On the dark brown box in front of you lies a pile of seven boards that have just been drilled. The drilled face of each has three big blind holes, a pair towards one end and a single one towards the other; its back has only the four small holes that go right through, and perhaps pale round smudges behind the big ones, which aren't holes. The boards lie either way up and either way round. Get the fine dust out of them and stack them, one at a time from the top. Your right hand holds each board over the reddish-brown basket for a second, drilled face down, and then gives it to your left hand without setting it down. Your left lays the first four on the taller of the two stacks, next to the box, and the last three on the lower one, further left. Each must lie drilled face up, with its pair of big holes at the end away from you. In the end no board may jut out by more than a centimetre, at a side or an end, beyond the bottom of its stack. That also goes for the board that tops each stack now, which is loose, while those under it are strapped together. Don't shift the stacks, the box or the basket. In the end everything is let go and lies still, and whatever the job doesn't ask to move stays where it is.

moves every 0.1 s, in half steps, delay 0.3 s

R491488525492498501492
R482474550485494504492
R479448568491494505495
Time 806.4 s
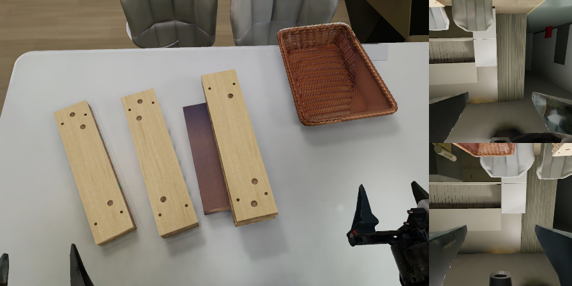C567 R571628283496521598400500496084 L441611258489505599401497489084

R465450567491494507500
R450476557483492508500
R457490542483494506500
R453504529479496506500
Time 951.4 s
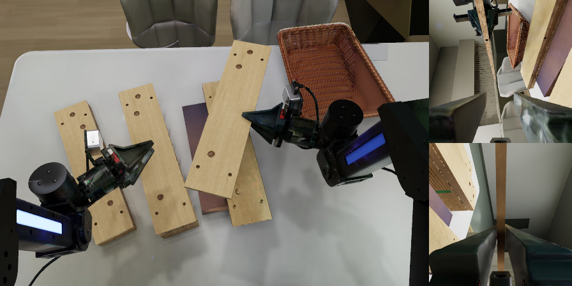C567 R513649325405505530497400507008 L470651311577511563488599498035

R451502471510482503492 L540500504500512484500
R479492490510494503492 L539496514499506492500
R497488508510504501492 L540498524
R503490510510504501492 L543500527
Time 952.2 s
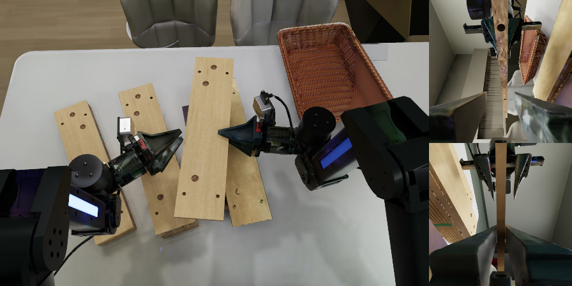C567 R502651318401501514499400506008 L484651317583500556500600500035

R499494506506504501492 L521504510
R500496504 L517504508
L513506509
L515506510
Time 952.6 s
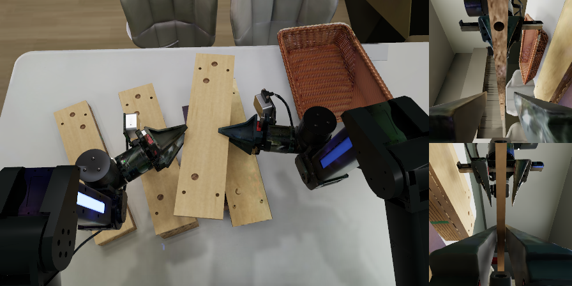C567 R502651319401501515500400503008 L487651320583500556500600500035

L517506508
L512504505
L506504501
L502504500
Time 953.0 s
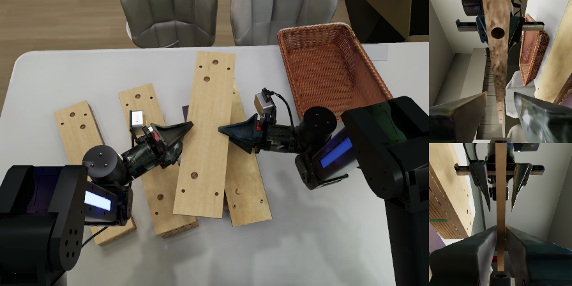C567 R502650319401500515500400502008 L490651321583500556501600500035

L502504500
L502504500
L502504500
hold
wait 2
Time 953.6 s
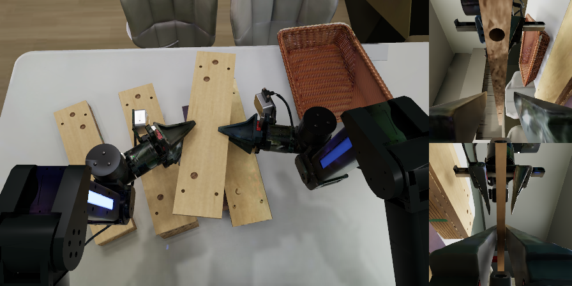C567 R502650319401500515500400501008 L491651322583500556501600499035

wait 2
L500500500500500500465
L500500500500500500465
L500500500500500500479
L500502500500500500493
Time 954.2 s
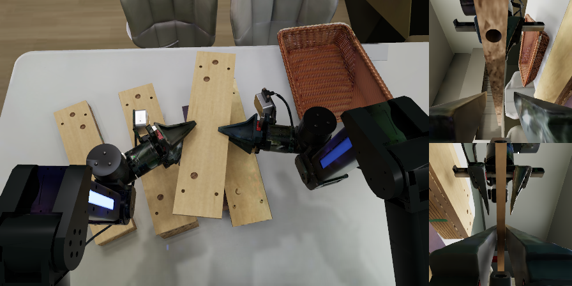C567 R502650319401500515500400501008 L491652322583500556501600499029

L500502500500500500493
L500502498500500500493
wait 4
R500500500500500500540
R500500500500500500540
R500502500498500500540
R502508498494500497540 L500488502
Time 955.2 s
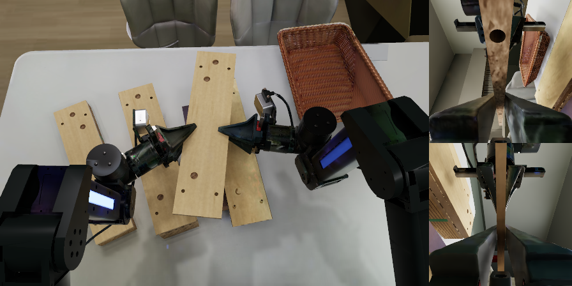C567 R502650319401500516500400501012 L491652322583500556501600499008

R500510498494500497526 L502486502
R500508498496500498512 L502486502
R502506498 L500488502
R502504498 L500492502
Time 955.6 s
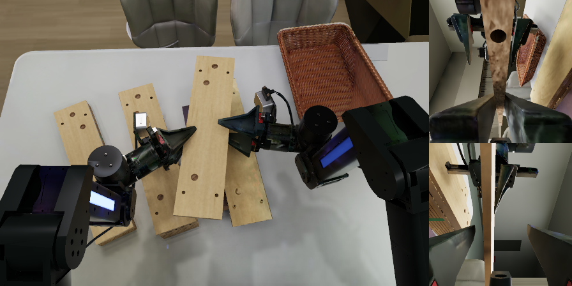C567 R502649319401500515500400500069 L491654321583501556501600497008

hold
R516502498
R533500495
R551498491 L470502503500496504493
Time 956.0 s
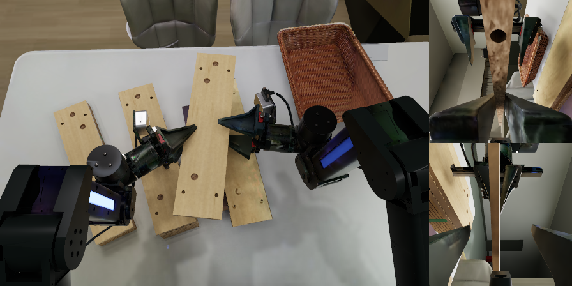C567 R502650319401501515499400501075 L491652321583500556501600499008

R562496489 L439506503499494508493
R551496489 L431508505499492508493
R515500494505494487500 L438518497496484516493
R484504496505492470500 L449524486493480525493
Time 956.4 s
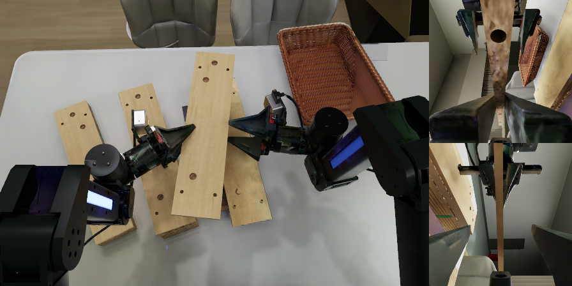C567 R509651318401501517499400503075 L488651322583501556499600500008

R472510499504492460500 L454526483495476532493
R472524497503492456500 L449528484496472536493
R474526497503492456500 L443532486496470538493
R474524497503492456500 L445530486494470538493
